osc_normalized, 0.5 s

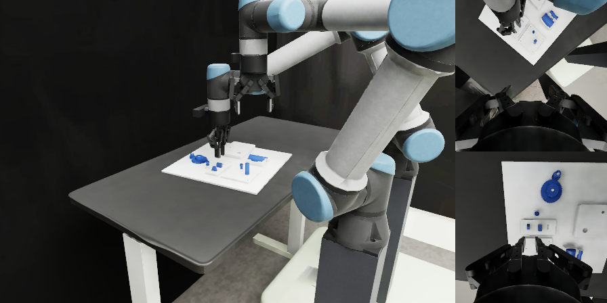R 516 166 91, -1 0 -100, 14 -99 0, 24. L 326 254 288, -4 1 -100, -67 -74 2, 85. Camera -154 1055 527, 54 -76 -37, -81 -58 0

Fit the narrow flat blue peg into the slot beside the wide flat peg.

[-0.103, -0.056, 0.100, 0.000, 0.000, 0.000, 0.44, 0.000, 0.000, 0.000, 0.000, 0.000, 0.000, -1.00]
